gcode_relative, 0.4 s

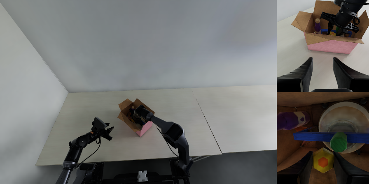R 344 13 115, 21 19 -96, -76 -59 -28, 35. L 228 182 252, 60 -50 -62, -64 -76 -1, 36. Camera -76 10 987, 64 -4 -77, -4 -100 2

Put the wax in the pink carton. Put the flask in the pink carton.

T1 G91 G1 X0.2 Y-0.2 Z-2.4 A0.0 B0.0 C0.0 S25.3
T2 G91 G1 X0.0 Y-0.2 Z0.4 A0.0 B0.0 C0.0 S36.4
